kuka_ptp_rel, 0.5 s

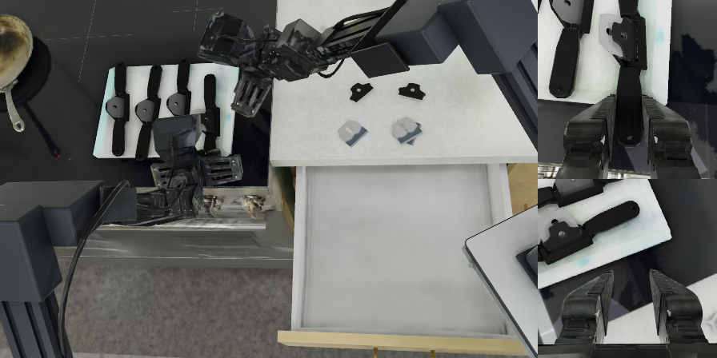R joints 25 42 6 75 2 -94, 518 -52 80, 56 30 -77, 63 -76 17, 35. L joints -30 46 25 -12 -29 8, 447 63 28, 67 -28 -69, -38 -93 0, 24. Camera 2 3 850, 39 -2 -92, -42 -90 -16

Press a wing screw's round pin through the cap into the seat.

R: PTP_REL {A1 -0.09, A2 0.96, A3 5.80, A4 -31.44, A5 -17.57, A6 40.97}
R: GRIP(35.9)
L: GRIP(12.4)
